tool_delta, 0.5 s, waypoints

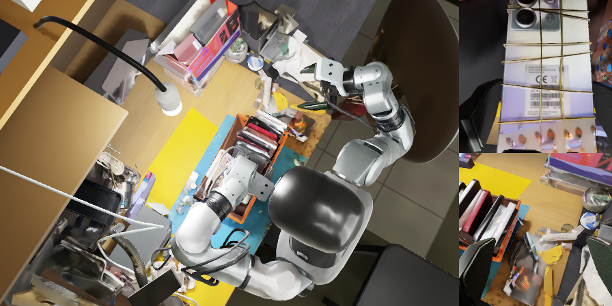R 177 957 350, -81 59 7, 13 7 99, 82. L 7 1048 153, -11 99 7, -51 0 -86, 76. Camera 1142, 0 98 20, 100 0 0

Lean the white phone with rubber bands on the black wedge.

R500500500500500500445 L502502504499500500506
